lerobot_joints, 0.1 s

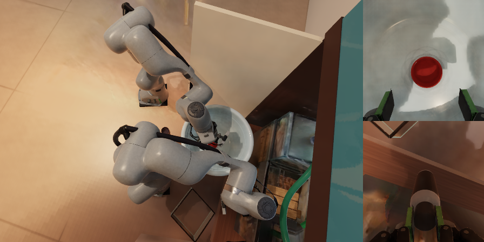R joints -54 -26 37 -140 18 118 148, 414 -411 279, -1 0 -100, -7 100 0, 30. L joints -29 -19 -26 -144 -1 144 -22, 304 -107 283, 29 -18 -94, -53 -85 0, 88. Camera 137 -314 1310, 1 30 -95, 100 -5 0
{"right_j1.pos": -54.4, "right_j2.pos": -25.6, "right_j3.pos": 37.4, "right_j4.pos": -140.5, "right_j5.pos": 17.7, "right_j6.pos": 118.5, "right_j7.pos": 148.3, "right_grip.pos": 35, "left_j1.pos": -29.3, "left_j2.pos": -18.6, "left_j3.pos": -26.5, "left_j4.pos": -143.5, "left_j5.pos": -1.3, "left_j6.pos": 144.5, "left_j7.pos": -21.9, "left_grip.pos": 100}

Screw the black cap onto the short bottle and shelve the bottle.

{"right_j1.pos": -55.5, "right_j2.pos": -24.6, "right_j3.pos": 38.5, "right_j4.pos": -140.5, "right_j5.pos": 17.1, "right_j6.pos": 119.9, "right_j7.pos": 148.0, "right_grip.pos": 0, "left_j1.pos": -28.1, "left_j2.pos": -15.9, "left_j3.pos": -27.5, "left_j4.pos": -143.4, "left_j5.pos": 0.5, "left_j6.pos": 147.5, "left_j7.pos": -23.2, "left_grip.pos": 100}
